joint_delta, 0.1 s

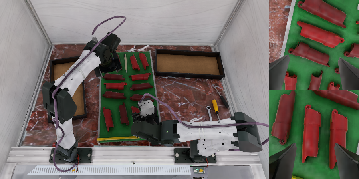R joints 83 70 43 -26 51 44, 151 -43 130, 82 27 -51, 33 -94 3, 60. L joints -29 109 108 -68 -17 -46, 378 128 186, 44 8 -89, 33 -94 8, 74. Camera -182 6 952, 51 -1 -86, 0 -100 1

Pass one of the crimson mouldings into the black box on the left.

R546568510488557601499 L501591649306546405499
